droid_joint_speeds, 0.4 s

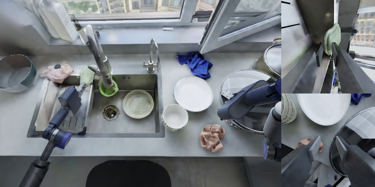R joints 136 -53 -85 -112 43 144 -12, 441 -443 365, 21 -4 -98, 61 -78 16, 33. L joints 81 105 -85 -88 26 26 -104, 629 241 202, 92 -24 -31, 30 -9 95, 19. Camera 227 -117 965, 42 3 -91, 1 -100 -3

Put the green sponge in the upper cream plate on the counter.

[0.00, 0.00, 0.00, 0.00, 0.00, 0.00, 0.00, 0.62, 0.04, -0.13, 0.17, -0.20, 0.06, 0.18, -0.21, 1.00]
